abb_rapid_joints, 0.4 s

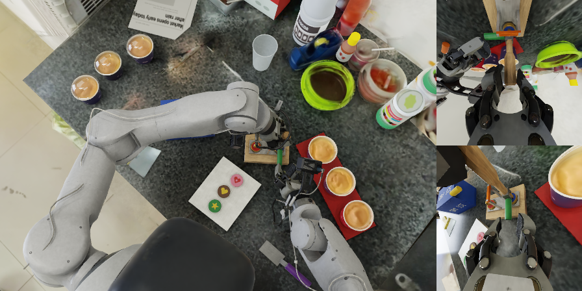R joints -12 -40 -10 -104 16 16 2, 484 -48 66, 58 63 -51, 44 -78 -45, 33. L joints 14 -69 -27 -78 -158 12 69, 536 1 156, 25 -47 -85, 87 49 -1, 26. Camera 182 -13 1174, 22 15 -97, 56 -83 0
T_ROB_R: MoveAbsJ [-12.4,-40.1,-10.4,-104.2,15.9,15.6,2.1], vmax, fine, tool0;
T_ROB_R: g_MoveTo 32.9;
T_ROB_L: MoveAbsJ [13.6,-68.6,-27.5,-77.9,-158.1,12.5,68.9], vmax, fine, tool0;
T_ROB_L: g_MoveTo 25.6;

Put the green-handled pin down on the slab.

T_ROB_R: MoveAbsJ [-12.9,-42.5,-10.3,-101.6,16.1,15.2,1.7], vmax, fine, tool0;
T_ROB_R: g_MoveTo 33.9;
T_ROB_L: MoveAbsJ [14.6,-69.2,-29.1,-77.6,-157.0,13.0,69.9], vmax, fine, tool0;
T_ROB_L: g_MoveTo 0.0;
